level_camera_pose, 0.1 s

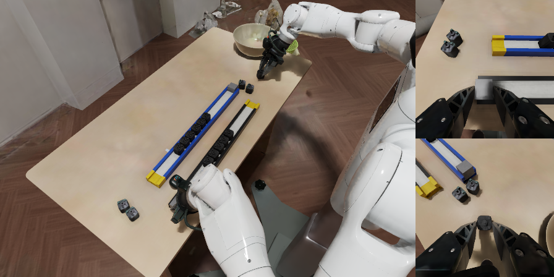R 246 758 991, -43 90 -10, -23 0 97, 31. L -87 765 349, -43 87 26, 53 0 85, 33. Camera 799, 0 78 62, 100 0 0
R562689498457590490477500597031 L478691337457587526553500585033

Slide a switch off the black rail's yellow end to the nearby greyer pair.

R562692497457590490476500597000 L478691337457587526553500585019
